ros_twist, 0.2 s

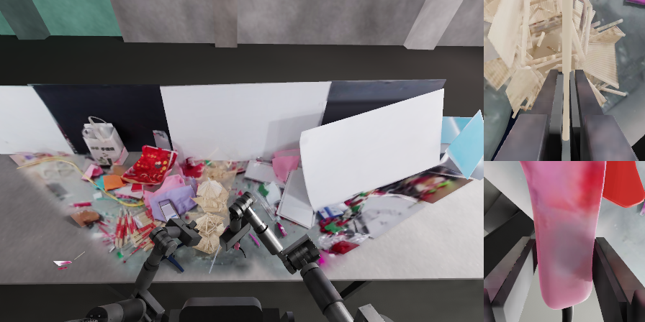R 427 -24 262, -1 0 -100, 70 -72 -1, 27. L 495 168 263, 43 -36 -83, -64 -76 -1, 3. Camera -44 -30 1373, 67 -2 -74, -2 -100 2

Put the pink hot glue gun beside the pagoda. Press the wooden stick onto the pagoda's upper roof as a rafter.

right_twist: {linear: {x: 0.033, y: 0.164, z: 0.015}, angular: {x: 0.01, y: 0.00, z: 0.33}}
right_gripper: {position: 0.000}
left_twist: {linear: {x: 0.056, y: 0.015, z: 0.012}, angular: {x: -0.13, y: -0.13, z: 0.36}}
left_gripper: {position: 0.000}
